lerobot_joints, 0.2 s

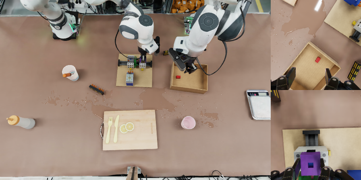R joints 54 34 11 -101 -10 135 -15, 286 71 85, 2 0 -100, 100 -5 2, 40. L joints -25 -5 -5 -130 -1 126 32, 436 283 250, -1 1 -100, -88 -48 0, 60. Camera 860 27 1056, -34 -1 -94, 0 100 -1
{"right_j1.pos": 54.2, "right_j2.pos": 34.2, "right_j3.pos": 10.8, "right_j4.pos": -100.9, "right_j5.pos": -10.4, "right_j6.pos": 135.4, "right_j7.pos": -15.5, "right_grip.pos": 47, "left_j1.pos": -25.4, "left_j2.pos": -5.0, "left_j3.pos": -5.2, "left_j4.pos": -130.0, "left_j5.pos": -0.6, "left_j6.pos": 125.5, "left_j7.pos": 32.0, "left_grip.pos": 70}

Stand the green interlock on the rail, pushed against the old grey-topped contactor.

{"right_j1.pos": 53.8, "right_j2.pos": 34.8, "right_j3.pos": 11.0, "right_j4.pos": -100.6, "right_j5.pos": -10.1, "right_j6.pos": 135.4, "right_j7.pos": -16.1, "right_grip.pos": 7, "left_j1.pos": -25.2, "left_j2.pos": -5.0, "left_j3.pos": -5.0, "left_j4.pos": -130.1, "left_j5.pos": -0.6, "left_j6.pos": 125.5, "left_j7.pos": 32.0, "left_grip.pos": 71}
